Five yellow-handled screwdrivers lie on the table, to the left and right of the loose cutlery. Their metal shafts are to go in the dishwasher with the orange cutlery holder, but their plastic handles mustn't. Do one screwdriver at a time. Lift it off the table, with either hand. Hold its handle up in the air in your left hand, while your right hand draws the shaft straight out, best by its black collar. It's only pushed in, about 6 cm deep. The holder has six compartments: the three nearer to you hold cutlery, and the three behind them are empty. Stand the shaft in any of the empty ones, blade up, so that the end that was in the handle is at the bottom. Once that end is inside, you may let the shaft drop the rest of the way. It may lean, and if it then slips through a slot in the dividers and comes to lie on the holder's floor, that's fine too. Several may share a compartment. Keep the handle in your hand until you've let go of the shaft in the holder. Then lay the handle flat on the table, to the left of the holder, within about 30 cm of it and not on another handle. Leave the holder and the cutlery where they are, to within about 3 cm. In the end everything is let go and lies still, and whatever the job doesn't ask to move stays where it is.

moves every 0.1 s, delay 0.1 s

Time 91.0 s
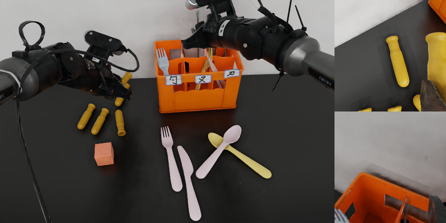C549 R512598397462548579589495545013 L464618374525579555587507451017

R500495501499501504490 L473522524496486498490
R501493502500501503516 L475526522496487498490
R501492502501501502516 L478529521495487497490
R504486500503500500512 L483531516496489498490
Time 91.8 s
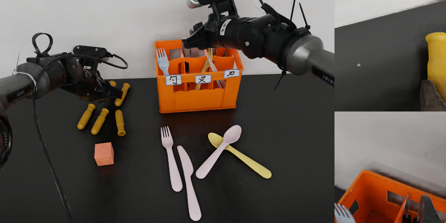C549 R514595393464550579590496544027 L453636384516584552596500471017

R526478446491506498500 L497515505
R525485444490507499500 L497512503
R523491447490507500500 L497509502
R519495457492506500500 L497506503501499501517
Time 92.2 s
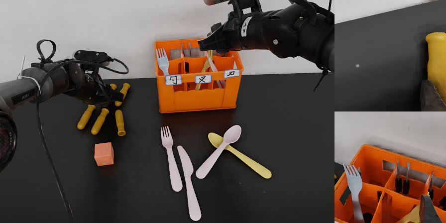C549 R522589376470559575592498538027 L453638384516583553596499472017

R516498464493505500500 L497505502501499501517
R511499474495504500500 L497505502501499501512
R508499481497503500500 L498505502
R505497488 L498497502
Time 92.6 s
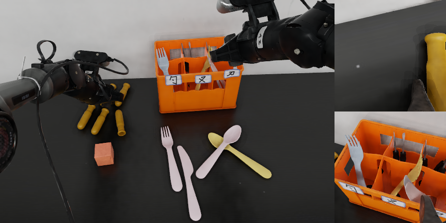C549 R526590367474564572594499534027 L453638384516583553596499473032

R503496493 L498489501501500500500
R501495496 L497474498502500500500
R501495497 L496459495504500500500
R501495497 L493453487503500500500
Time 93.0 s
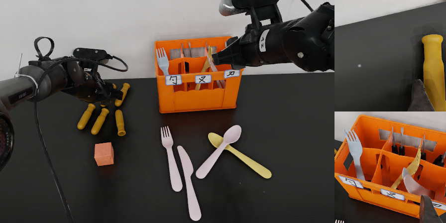C549 R527590366475565572594499534027 L453634384516583554596499472032

R501495497 L490456479
R501495497 L489469474
R500495497 L488480474497499501500
R500496497 L490490479497499502500
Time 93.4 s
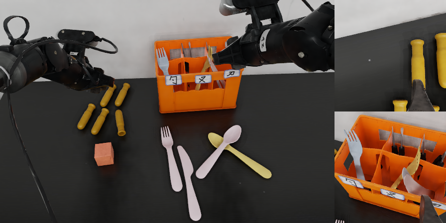C549 R527589366475565572594500533027 L451618377517581556596499472032

R500498498 L491496484497499502500
L493499491
L495501496
L496501498
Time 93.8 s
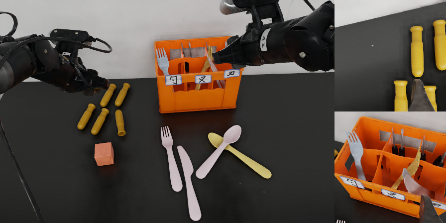C549 R527589365475564572594500533027 L450616373516583554596499472032

L496501499
L496502499
L496502499
L496501499
L496501500
L496501500
L496501500
L496501500
L496501500
L497501500
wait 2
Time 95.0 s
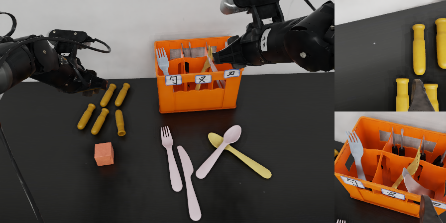C549 R527589365475564572594500533027 L449617373515583554596500473032

hold
hold
hold
hold
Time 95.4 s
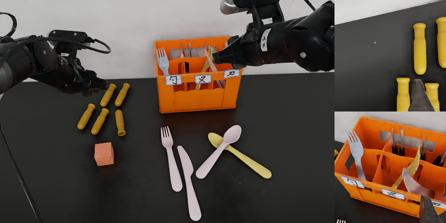C549 R527589365475564572594500533027 L449617373515583554596500473032

hold
hold
hold
hold
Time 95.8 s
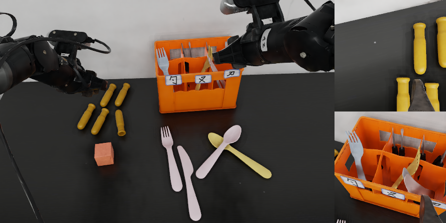C549 R527589365475564572594500533027 L449617373515583554596500473032

hold
hold
hold
hold
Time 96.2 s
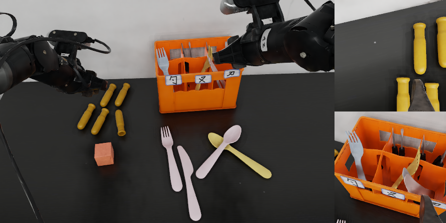C549 R527589365475564572594500533027 L449617373515583554596500473032

done
